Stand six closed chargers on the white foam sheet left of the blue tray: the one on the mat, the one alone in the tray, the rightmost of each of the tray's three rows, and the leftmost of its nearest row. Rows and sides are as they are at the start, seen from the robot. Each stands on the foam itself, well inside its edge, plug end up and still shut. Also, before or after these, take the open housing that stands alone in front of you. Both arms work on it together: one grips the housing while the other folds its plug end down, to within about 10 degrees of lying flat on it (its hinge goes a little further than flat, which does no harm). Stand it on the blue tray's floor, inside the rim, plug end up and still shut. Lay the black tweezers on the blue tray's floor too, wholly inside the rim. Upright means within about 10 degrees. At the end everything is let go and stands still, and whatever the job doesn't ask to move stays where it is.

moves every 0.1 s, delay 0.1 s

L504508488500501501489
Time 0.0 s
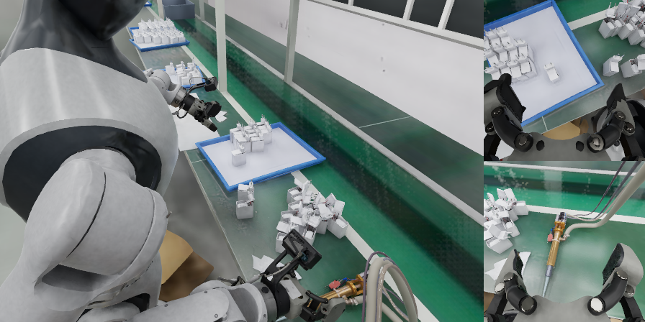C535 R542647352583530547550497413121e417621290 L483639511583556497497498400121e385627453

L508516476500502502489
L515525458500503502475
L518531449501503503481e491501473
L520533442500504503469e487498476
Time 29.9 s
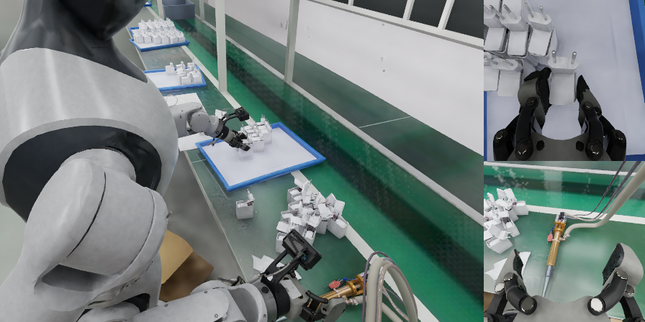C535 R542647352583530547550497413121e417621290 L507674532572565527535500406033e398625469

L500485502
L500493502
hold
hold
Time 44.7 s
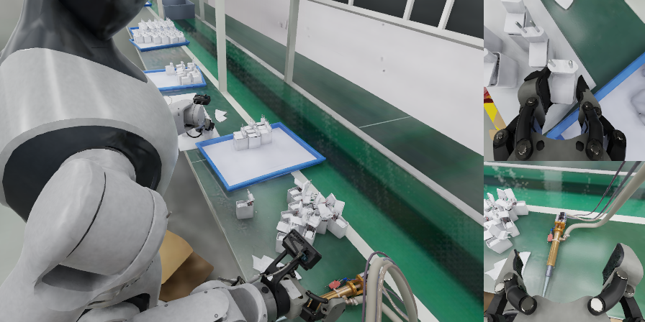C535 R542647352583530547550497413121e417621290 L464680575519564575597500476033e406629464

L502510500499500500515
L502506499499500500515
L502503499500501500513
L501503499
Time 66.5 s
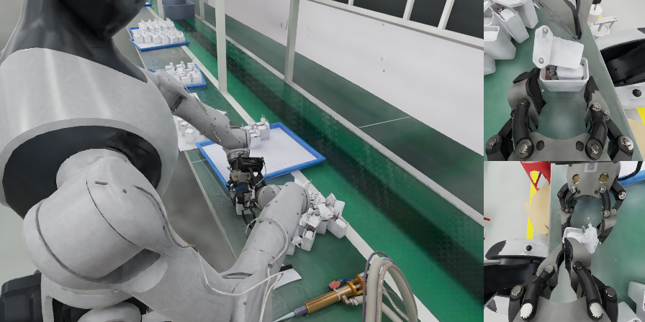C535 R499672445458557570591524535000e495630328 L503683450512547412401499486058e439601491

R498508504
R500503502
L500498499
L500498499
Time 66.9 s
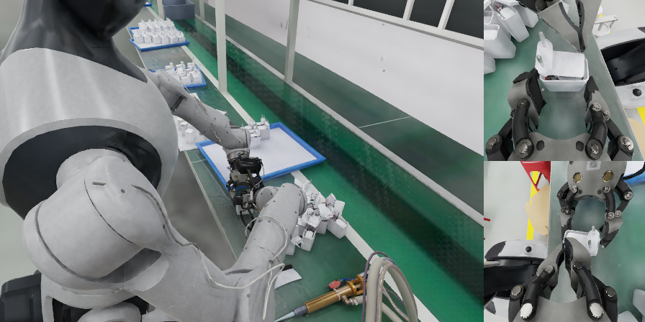C535 R499673446457557570590524535000e496629329 L503684451512547413401499486058e439601491

L500498498
L500499498
L500499498
L500498498
R500502501 L500498498
R500503502 L500498498
R500503502 L500498497
R500504502 L501498496
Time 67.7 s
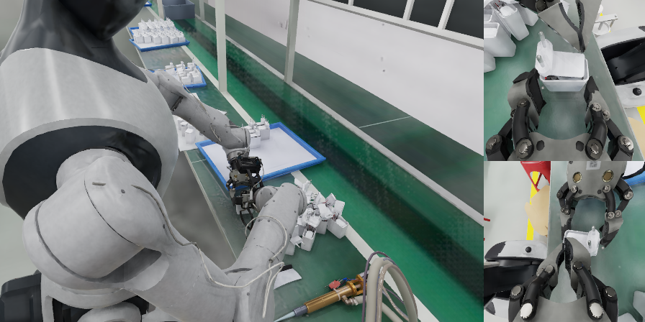C535 R499674447457557570590524535000e496629330 L503684451512548413401499486058e439601491

R501503502 L501497495
R501502501e504498499 L501497495
Re504498498 L501497494
L500499497
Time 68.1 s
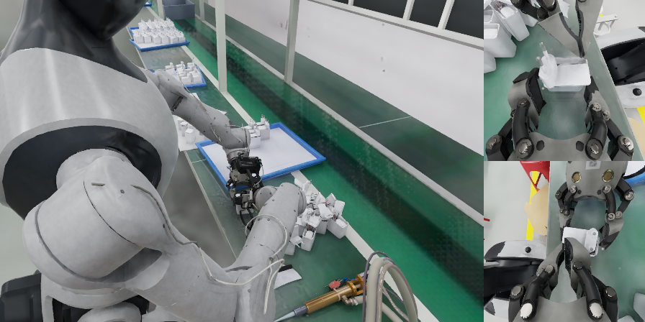C535 R499674448457557570590524535000e496629331 L503684451512548413401499486058e439601491

L500499497
L500499497
L500499497
L500499497
R502493490 L500499497
R503484480 L500499497
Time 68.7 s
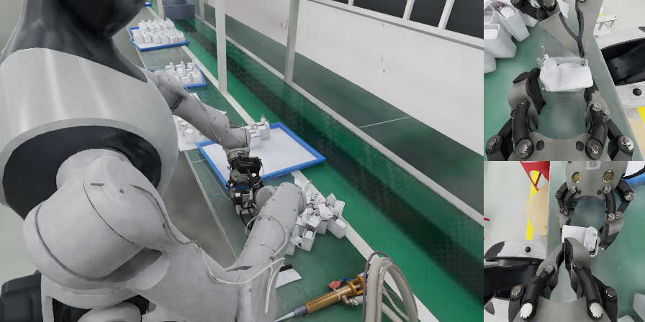C535 R499674447457557570590524535000e497629329 L503683451512547413401499486058e439601491

R509477471
R513473467
R520470458 L498489507
R523467451 L497476512e492478515
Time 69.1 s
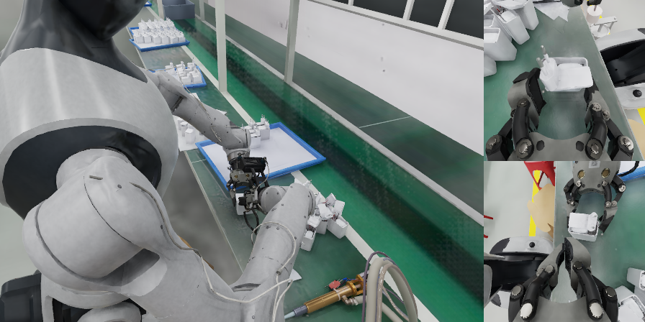C535 R502663434457557570590525536000e498627314 L502682450511546412401499487058e437599492

R526475444503513495500 L503477522501491499490e482478518
R525483440506525492500 L506486528501483500490
R516493432507528492500 L508496538500474501490
R514497430507528492500 L512499542500469500490
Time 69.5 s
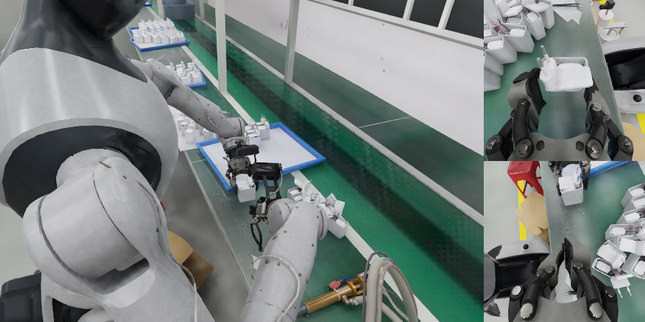C535 R514654412485553583599514509000e490622288 L506675461532546417407499464058e429594497

R512499430506528493500 L512502545500467500490
R511500430506528493500 L512502544500467501490
R510500430506528493500 L511503544500468501490
R508501431505527494500 L511502543499468500490
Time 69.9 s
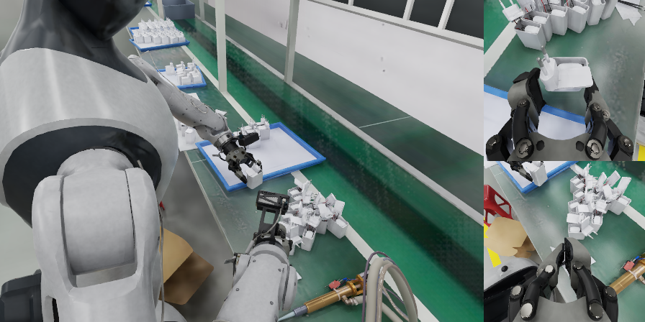C535 R523650385530540586594503466000e475605262 L513675480567547442435500424058e416592500

R506502432504527494500e485443471 L511503543499468501490
R506502434505527494500e484458482 L511503543500468501490
R507502437506527495500 L512502543500468500490
R506504440506525496500 L512502541499468500490
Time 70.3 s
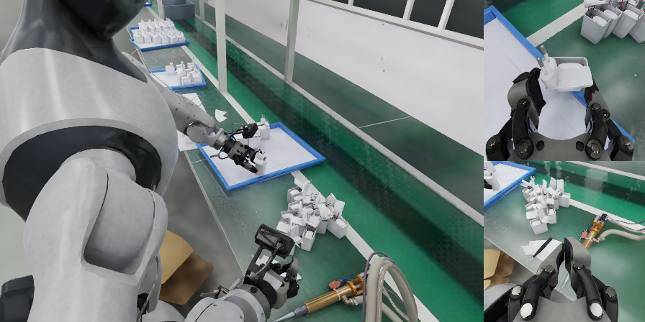C535 R528648359566527570573498432000e466588252 L519676499586547481478500402058e410591500

R505503456505519497500 L509504533499473501490
R504503468503514499500 L507504524499477500490
R503500485502507499500 L503512518500488500490
R501500494e490501500 L500520514
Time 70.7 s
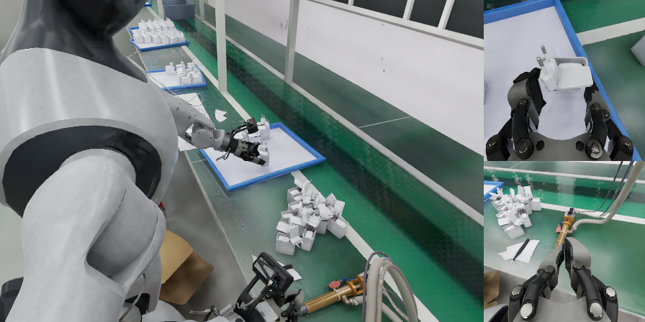C535 R530649345580521557558499419000e458587251 L523678510588547508510499400058e410594499

L497521513e505516492
L497518507e503515493
L499511502500500500519
L499505503500500500519
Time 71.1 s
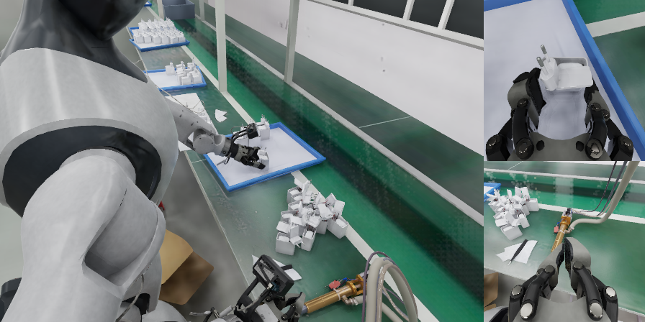C535 R530648345580520556558499418000e456587251 L522685513588547508510499400060e412598497

L499501502500499500515
L499501502
hold
hold
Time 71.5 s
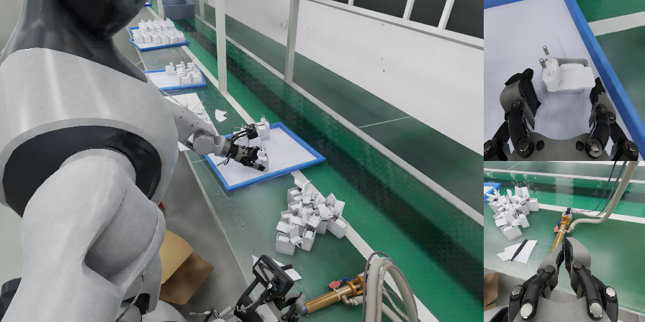C535 R530649345580521556558499418000e456587251 L522685514588547509511499401075e410597497

hold
L487490500
L475480499
L471476491502504502500
L474478480502507503500
L483485459503515505492
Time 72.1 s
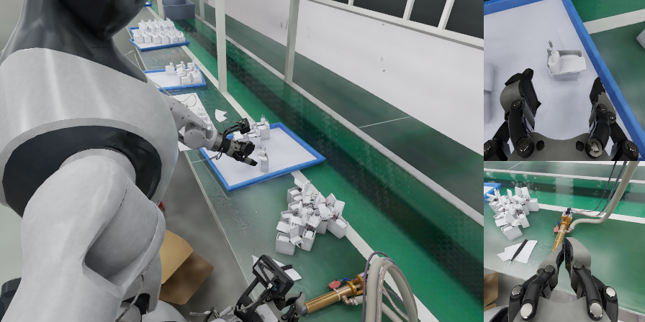C535 R530648345580521556558500418000e456587251 L513676511588548506506501400075e404589500

L491493442504522508492
L496494432504525509487
L498492431504525508491
L498492430504526508487
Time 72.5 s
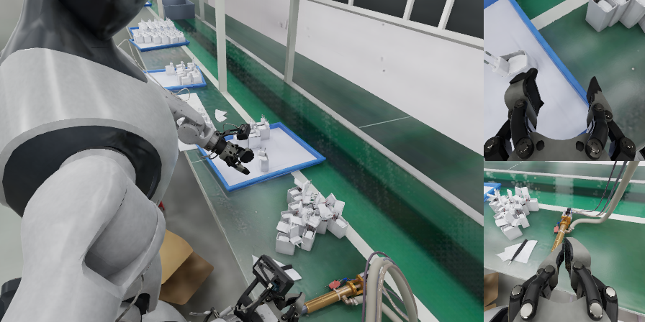C535 R530648345580521556558500418000e456587251 L509674485578559481472506404061e402584502

L498491430504526508491
L499491430504526508488e507511498
L499491429504526508492e512518497
L500491430504526507487
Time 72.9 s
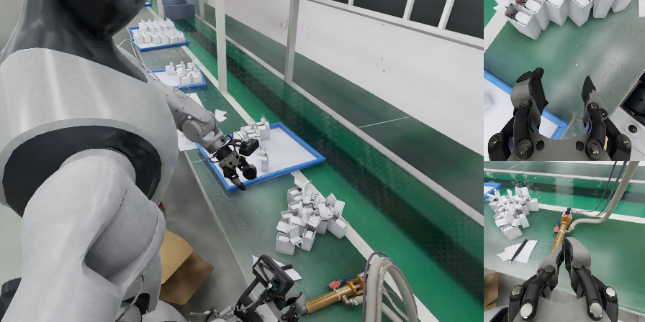C535 R530648345580521556558500418000e456587251 L507672457558571459438505422047e407587501

L501492429505527507491
L506494431505529508486
L508496432505531508490
L512498450509531501494
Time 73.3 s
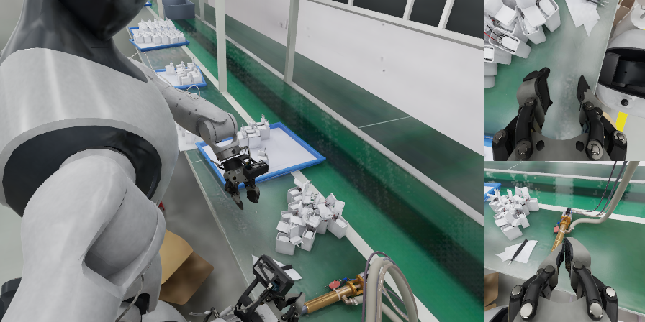C535 R530648345580521556558500418000e456587251 L506671429527580446411500454031e421596497

L511500465512531496500e544517482
L510504475513530494500e541511482
L511503474512531494500
L511504476513531494500
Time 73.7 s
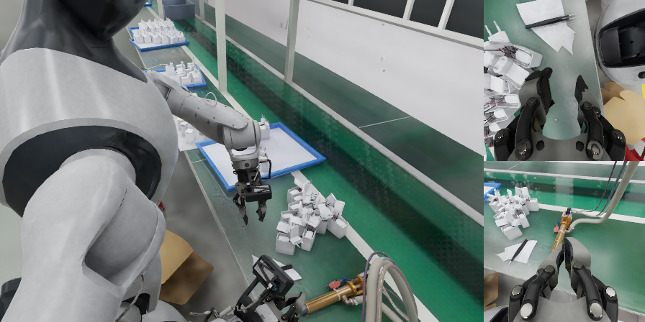C535 R530648345580521556558500418000e456587251 L509672416509588453401511500030e440599490

L512505477512531494500
L512506478512531495500e564454483
L514508485515532494500
L516508488516532493500
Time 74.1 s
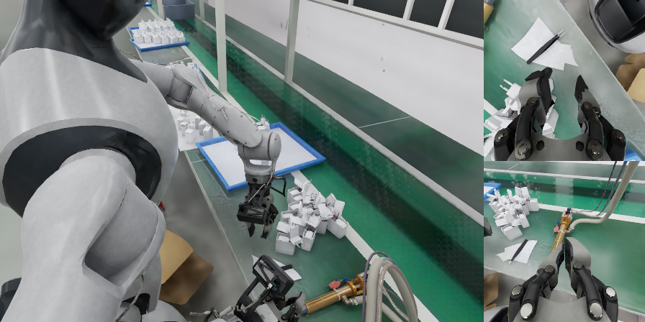C535 R530648345580521556558500418000e456587251 L512673407499593463409515540030e459592482

L514508487515532494500e549459458
L514508486515532494500
L515508487515532493500
L513508485513530494500
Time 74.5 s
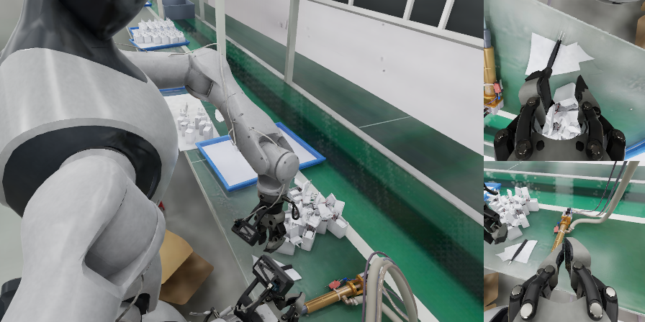C535 R530648345580521556558500418000e456587251 L518677399496599486444510582030e478576463

L514507486512528494500e523470444
L511505491510521496500e516473453
L510502499509514496500
L507501502504506498500
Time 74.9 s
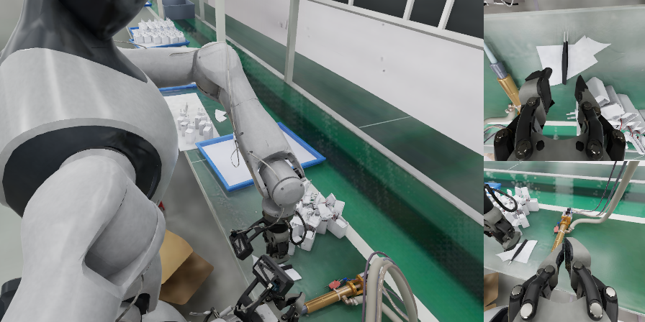C535 R530648345580521556558500418000e456587251 L521679393499600499472501596030e485569446

L503500501
L503500503
L502500502
L501500502
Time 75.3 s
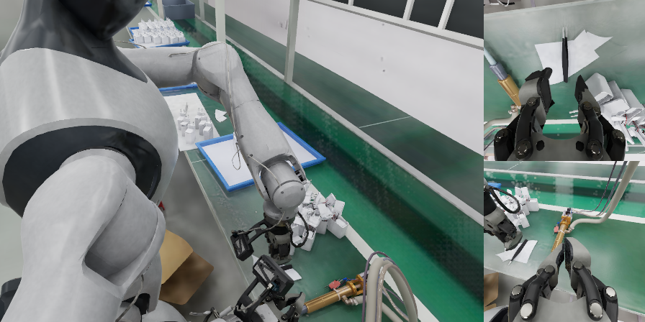C535 R530648345580521556558500418000e456587251 L522679394499600500473500596030e485569444

L501500502
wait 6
L502512500
L503523500500499499500
L501526500
L499522499
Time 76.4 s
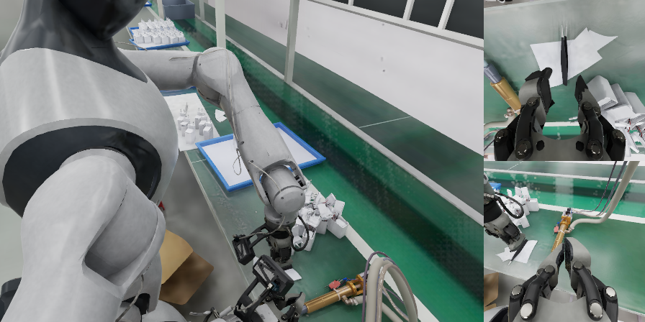C535 R530648345580521556558500418000e456587251 L523686394501600500473500596030e485572442

L500519500e500509488
L499517500e500508488
L500510501501499500487
L500505500500499500487
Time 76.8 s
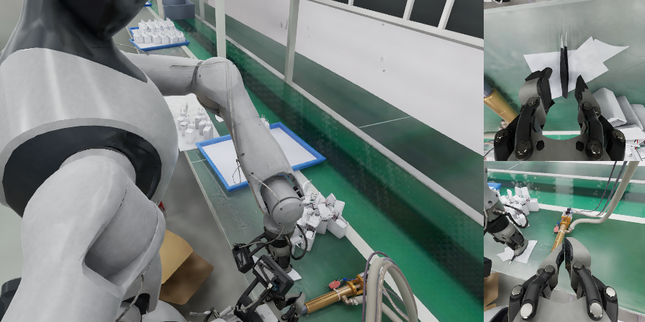C535 R530648345580521556558500418000e456587251 L523692394500600500472500596026e485575439

L500502499500499500474
L500501500500500500481
L500500500500500500492
L500500500500500500495
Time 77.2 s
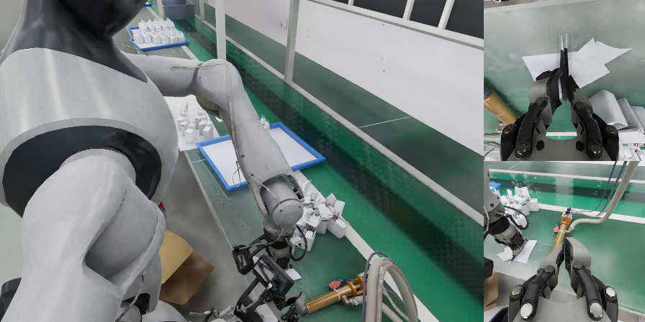C535 R530648345580521556558500418000e456587251 L523692394501600500472500596006e485575439

L500487499500500500495
L500474499500500500495
L502470498
L501473499e502475501
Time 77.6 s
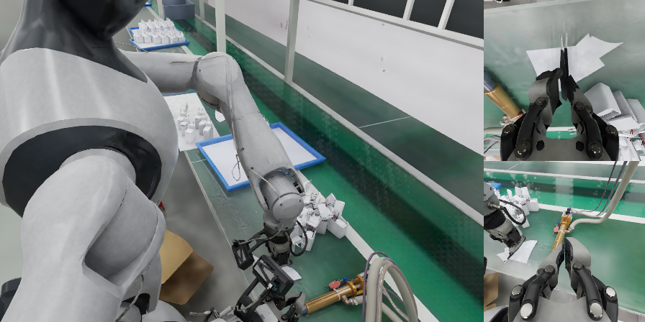C535 R530648345580521556558500418000e456587251 L523685394501600500472500596006e486571441

L500485499e501484498
L502495501
L499500500
hold
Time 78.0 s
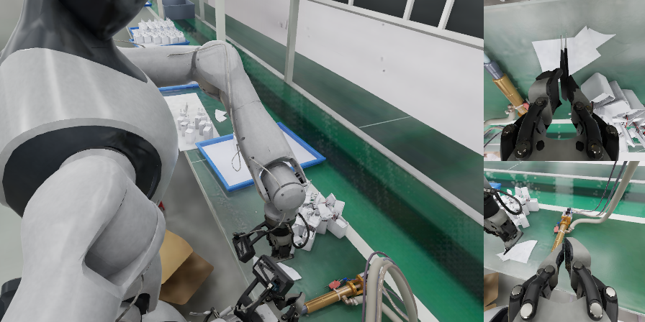C535 R530648345580521556558500418000e456587251 L523681394501600500472500596006e485566443

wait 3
L487500505500496501495
L473500511500493501495
L462500523499492501495
L457500531499491501495e490486537
L463499546500487501495e487481538
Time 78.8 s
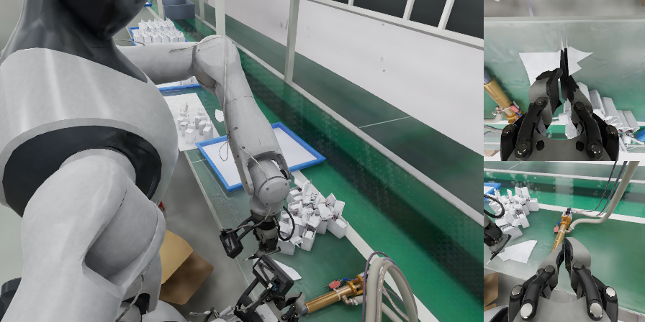C535 R530648345580521556558500418000e456587251 L510681402501600499460501592006e483564455

L471499558501485501495
L478499565501483500495
L480500564500484501495
L484500565500485501495e473485538
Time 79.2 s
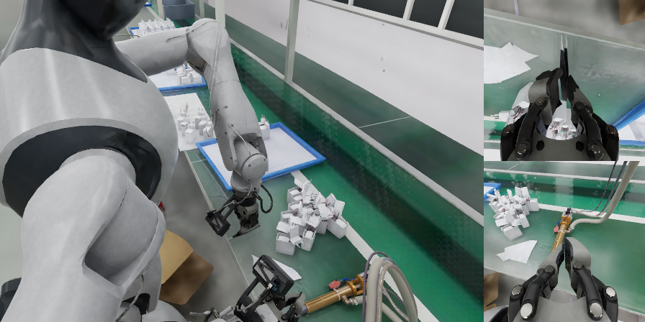C535 R530648345580521556558500418000e456587251 L502681423500600500444500583006e476559470

L486500566500485500495e471486534
L488499567501485500495
L490499567501485501495
L495499566500485500495
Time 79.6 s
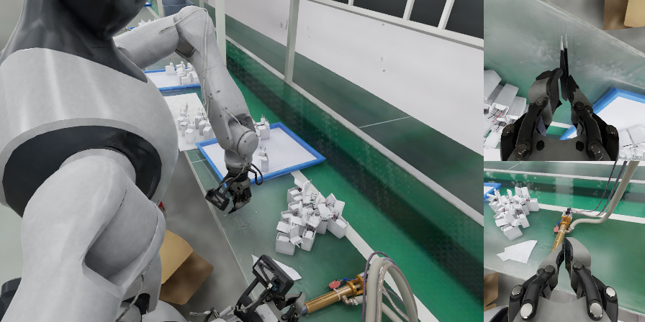C535 R530648345580521556558500418000e456587251 L496680452499600500426499567006e463554485

L499499568500485499495
L501500569501485500495
L503500570501485500495
L505499569501485499495e480507514
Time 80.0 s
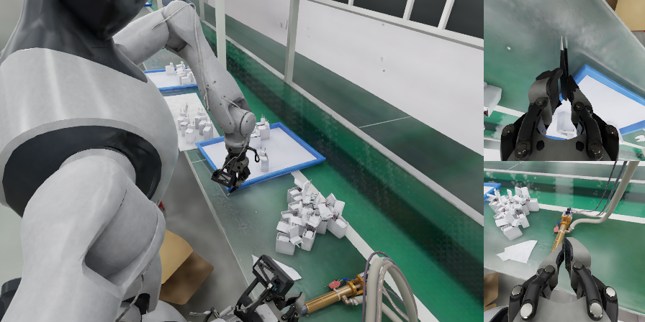C535 R530648345580521556558500418000e456587251 L497680478499600499414500551006e454553493

L505499570501485500495e483510512
L504503559501487500495
L504505551501489500495
L499514533500494500495
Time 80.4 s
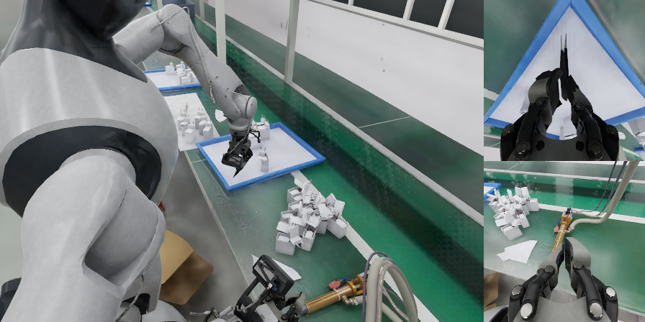C535 R530648345580521556558500418000e456587251 L499681502500600499406500534006e449557496

L496522524
L494522510
L496517506
L499510502500500500525
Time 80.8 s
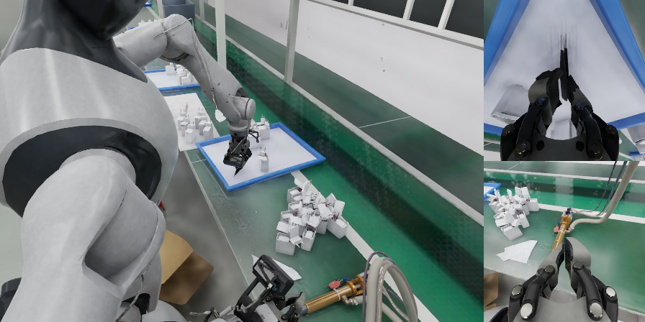C535 R530648345580521556558500418000e456587251 L498688508500600500406500533006e451562495

L500504500500500500525
L501501500500500500520
hold
hold
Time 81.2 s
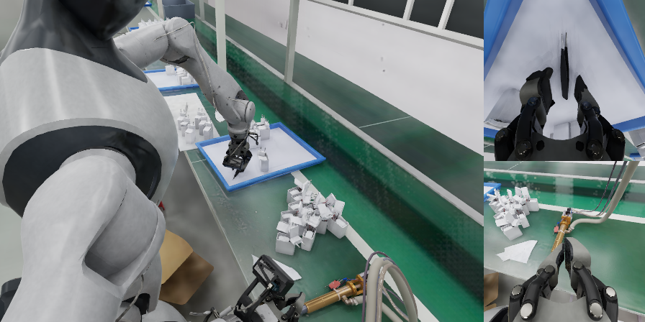C535 R530648345580521556558500418000e456587251 L498689508500600500406500533029e451562495

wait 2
R500500500500500500540 L501485500
R500500500500500500540 L501469500
R500500500500500500540 L496452499500500499526
R500500500500500500540 L490444496500500499526
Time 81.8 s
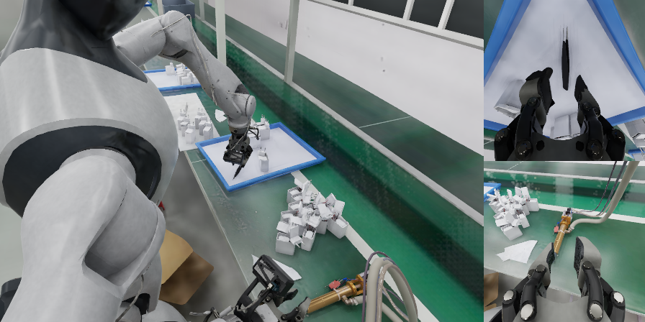C535 R530648345580521556558500418042e456587251 L497678508499600500405499533038e447556497

R500500500500500500528 L490454496500500499531
R500500500500500500515 L493466496500500499517
L494484498500500500510
L498494499
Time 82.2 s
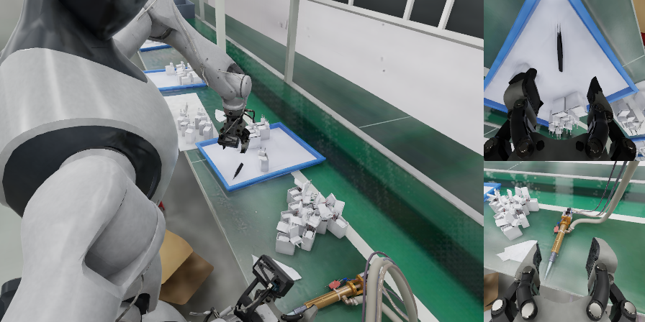C535 R530648345580521556558500418070e456587251 L495664506500600500405500532069e439547499

L498500500
hold
hold
hold
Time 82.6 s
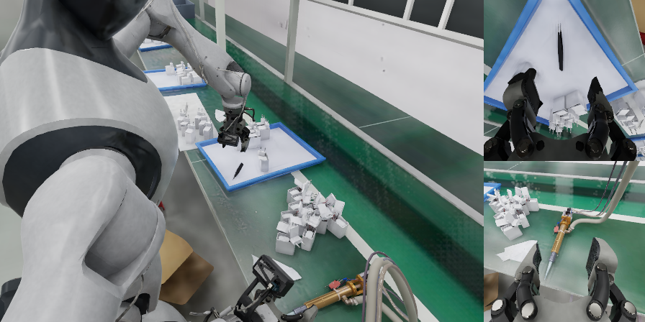C535 R530648345580521556558500418070e456587251 L494664506500600500405500532069e438546499

hold
hold
hold
hold
